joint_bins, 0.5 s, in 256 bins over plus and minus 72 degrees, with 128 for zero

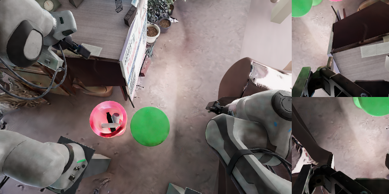R joints 4 -25 8 -162 7 148 20, 390 -245 376, 17 5 -98, 22 97 9, 88. L joints 0 -36 10 -155 2 137 14, 414 387 479, 29 -3 -96, 12 99 1, 88. Camera 124 -16 1041, 34 13 -93, 35 -94 0

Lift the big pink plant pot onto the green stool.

135 169 143 137 114 155 166 255 123 154 137 125 124 145 144 255
